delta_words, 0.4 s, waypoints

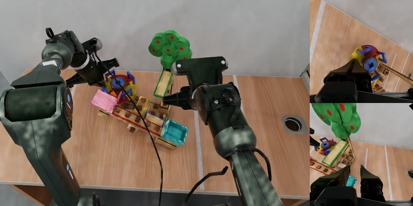R 96 510 389, -7 77 64, 99 0 11, 25. L -169 613 518, 25 94 24, 91 -31 26, 0. Camera 712, 0 81 58, 100 0 0

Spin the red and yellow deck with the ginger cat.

R right 0 close 1 L left 5 up 2 near 11 tipaway 1 ccw 1 tipleft 1
